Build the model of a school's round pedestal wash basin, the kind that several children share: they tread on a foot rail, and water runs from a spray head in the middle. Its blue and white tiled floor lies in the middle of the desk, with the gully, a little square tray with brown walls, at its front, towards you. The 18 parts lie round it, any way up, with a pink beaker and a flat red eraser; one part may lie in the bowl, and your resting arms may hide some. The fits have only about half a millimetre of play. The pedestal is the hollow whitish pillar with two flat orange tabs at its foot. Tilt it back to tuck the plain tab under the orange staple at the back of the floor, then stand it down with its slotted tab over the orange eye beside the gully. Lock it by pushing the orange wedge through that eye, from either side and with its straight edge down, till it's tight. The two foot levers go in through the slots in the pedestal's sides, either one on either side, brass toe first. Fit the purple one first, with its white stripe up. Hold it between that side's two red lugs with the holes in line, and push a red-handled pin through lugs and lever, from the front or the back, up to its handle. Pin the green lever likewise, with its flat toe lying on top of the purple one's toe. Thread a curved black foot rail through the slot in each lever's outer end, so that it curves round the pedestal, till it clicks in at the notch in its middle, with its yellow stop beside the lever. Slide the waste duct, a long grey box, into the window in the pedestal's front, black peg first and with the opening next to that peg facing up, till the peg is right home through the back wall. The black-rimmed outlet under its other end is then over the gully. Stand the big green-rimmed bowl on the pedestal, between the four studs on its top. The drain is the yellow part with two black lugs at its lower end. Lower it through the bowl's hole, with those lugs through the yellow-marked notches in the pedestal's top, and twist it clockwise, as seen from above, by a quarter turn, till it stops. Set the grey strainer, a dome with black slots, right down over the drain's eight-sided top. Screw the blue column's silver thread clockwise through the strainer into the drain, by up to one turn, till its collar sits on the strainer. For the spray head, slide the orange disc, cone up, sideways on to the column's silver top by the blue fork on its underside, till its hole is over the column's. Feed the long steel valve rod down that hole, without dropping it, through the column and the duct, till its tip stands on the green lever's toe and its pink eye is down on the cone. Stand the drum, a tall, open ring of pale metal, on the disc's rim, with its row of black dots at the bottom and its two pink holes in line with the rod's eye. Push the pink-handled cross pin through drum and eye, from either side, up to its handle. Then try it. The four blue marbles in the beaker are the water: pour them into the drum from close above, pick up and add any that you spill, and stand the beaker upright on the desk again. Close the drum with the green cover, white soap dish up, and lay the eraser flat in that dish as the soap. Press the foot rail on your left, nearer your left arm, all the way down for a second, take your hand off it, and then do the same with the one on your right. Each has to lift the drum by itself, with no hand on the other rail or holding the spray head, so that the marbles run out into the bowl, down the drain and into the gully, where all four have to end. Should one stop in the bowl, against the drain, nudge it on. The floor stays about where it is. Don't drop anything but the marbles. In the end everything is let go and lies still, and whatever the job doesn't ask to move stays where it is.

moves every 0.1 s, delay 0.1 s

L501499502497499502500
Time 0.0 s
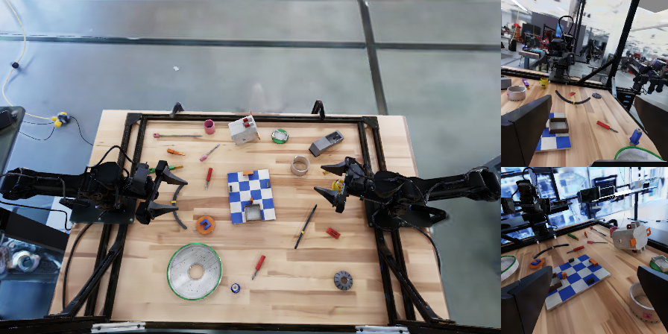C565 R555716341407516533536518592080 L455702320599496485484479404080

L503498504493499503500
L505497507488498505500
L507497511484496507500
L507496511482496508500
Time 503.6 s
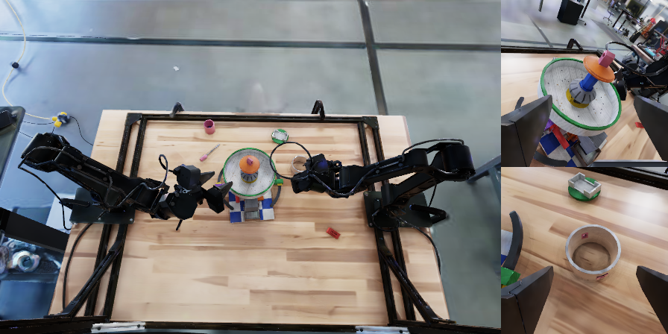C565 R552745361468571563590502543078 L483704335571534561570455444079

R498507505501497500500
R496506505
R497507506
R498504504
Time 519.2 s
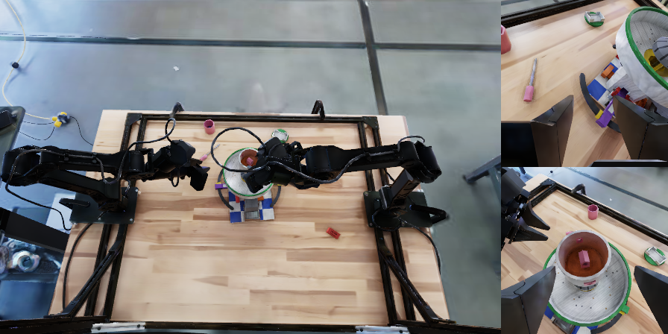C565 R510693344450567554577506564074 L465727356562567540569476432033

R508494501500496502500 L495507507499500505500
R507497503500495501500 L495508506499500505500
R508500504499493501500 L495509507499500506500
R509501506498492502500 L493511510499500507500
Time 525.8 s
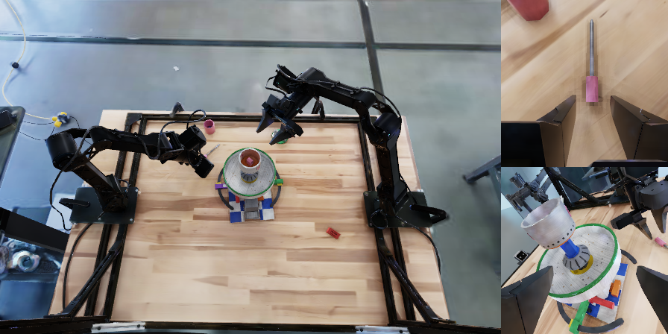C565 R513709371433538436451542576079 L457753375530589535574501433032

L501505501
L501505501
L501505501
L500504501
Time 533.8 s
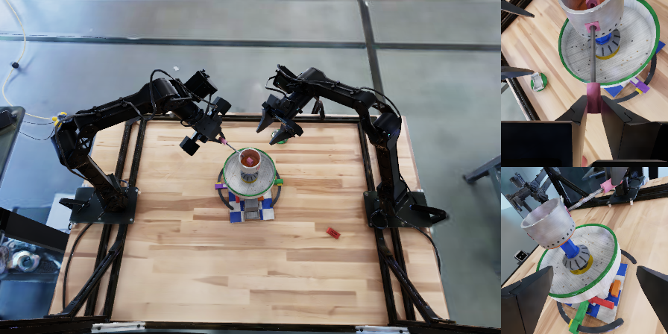C565 R513709372433538436451542576079 L482703364557582489440532427013

L504500497
L504500497
L504500497
L504500497
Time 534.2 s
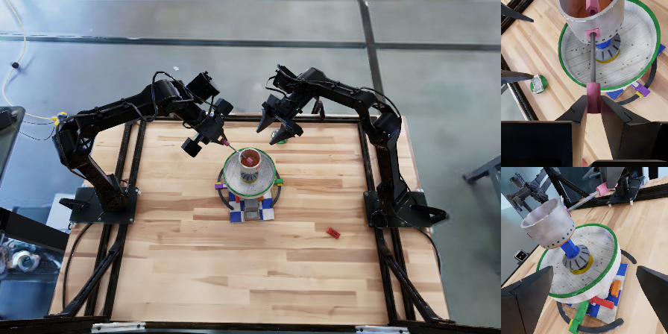C565 R513709372433538436451542576079 L483703363557582489440532427013

L504500497
L504500497
L504500497
L504500497
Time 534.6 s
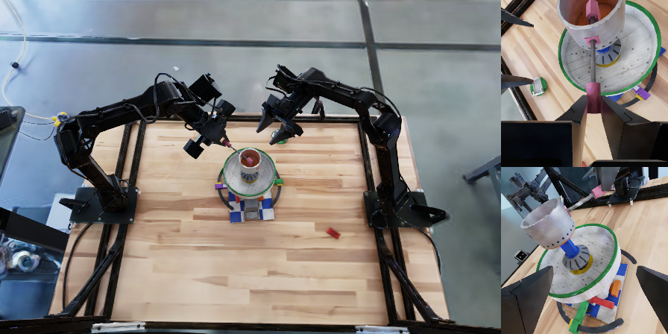C565 R513709372433538436451542576079 L485703362557582489440532427013

L504500497
L504500496
L504501497
L503500497
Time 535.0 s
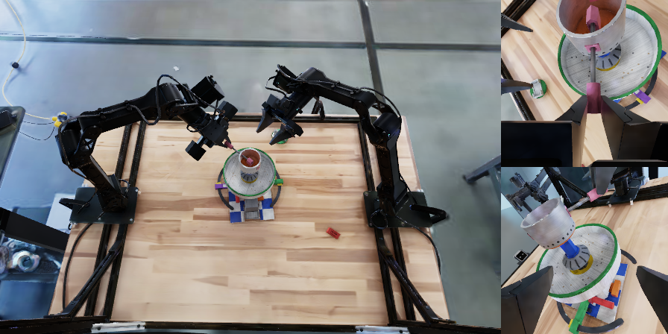C565 R513709372433538436451542576079 L486703361557582489440532427013

L503500497
L504500497
L505500497
L504501497
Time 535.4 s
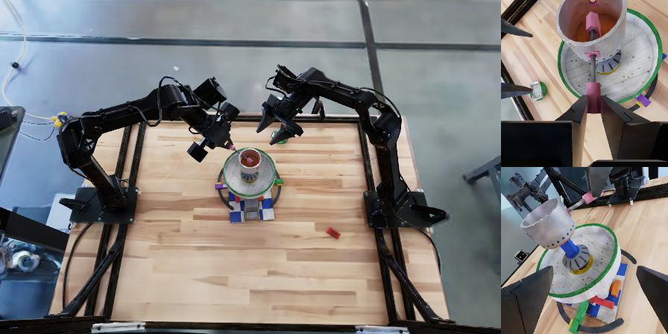C565 R513709371433538436451542576079 L488703359557582489440532427013

L504500497
L504500496
L504500497
L504500497
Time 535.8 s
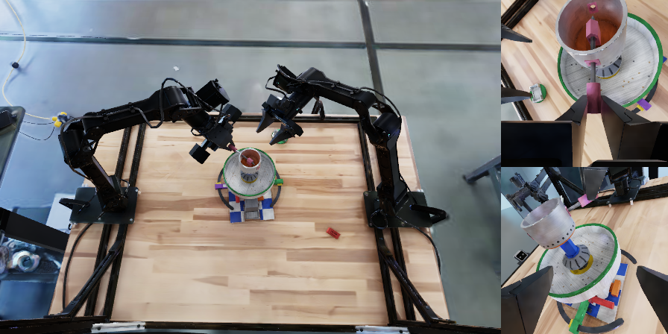C565 R513709371433538436451542576079 L489703358557582489440532427013

L504500496
L504500497
L504500497499500499490
L504500497
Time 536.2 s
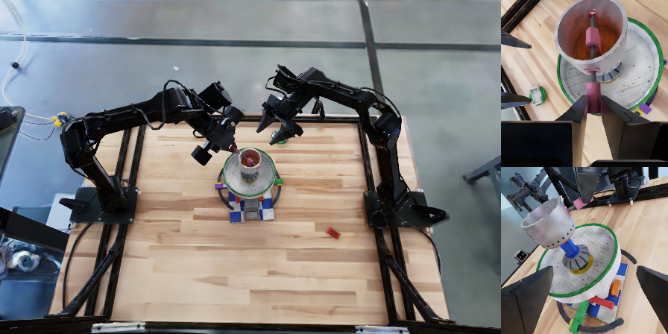C565 R513709371433538436451542576079 L491703357557582489440532427013

L504501496
L504501496
L504500496
L504500497
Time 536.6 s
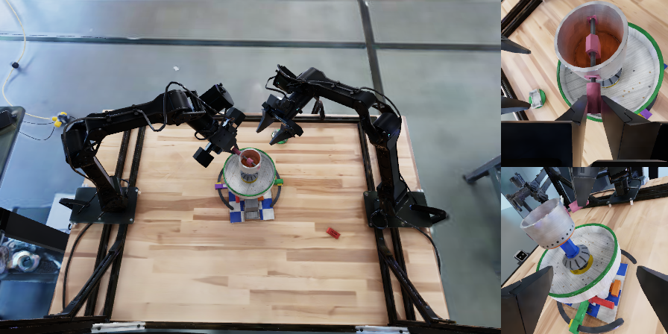C565 R513709371433538436451542576079 L492703356557581488440532426013

L503500498
hold
hold
hold
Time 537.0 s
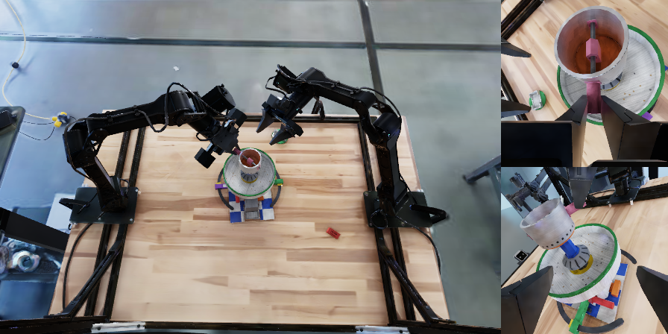C565 R513709372433538436451542576079 L493703355557581488440532426013

hold
hold
L500500500500500500514
L500500500500500500510
L500500500500500500507
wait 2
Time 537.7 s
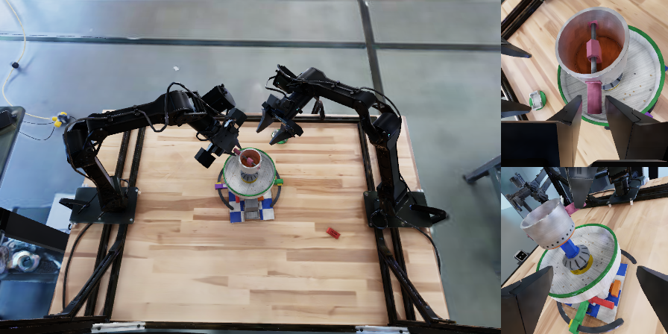C565 R513709372433538436451542576079 L493703355557581488440532426022

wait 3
L497496500
L494491501
L488488505502501502500
L484486509504501503500
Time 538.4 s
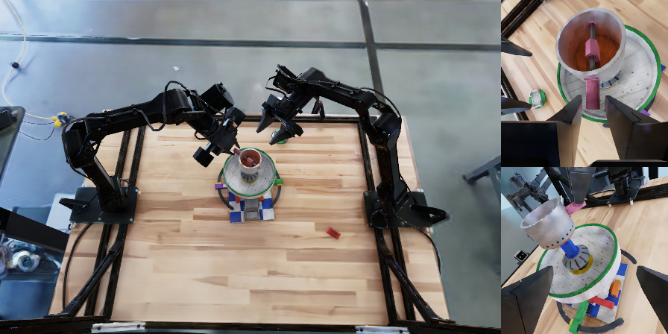C565 R513709372433538436451542576079 L491700356556582488440531426022

L483498516509503506500
L485509521512504508500
L484517525514506510500
L482519526514506512500
